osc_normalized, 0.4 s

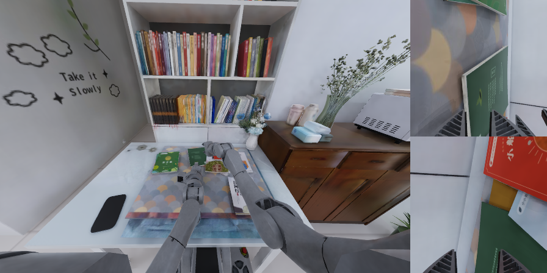R 625 13 85, 79 31 -52, -49 -19 -85, 45. L 475 63 38, 92 0 -40, 40 1 92, 25. Base. Camera -120 24 609, 87 -2 -49, -1 -100 2

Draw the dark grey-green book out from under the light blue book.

[0.219, 0.134, -0.060, -0.005, 0.016, 0.023, 0.17, 0.001, 0.000, -0.003, 0.000, 0.000, 0.000, 0.59, 0.000, 0.000, 0.000]
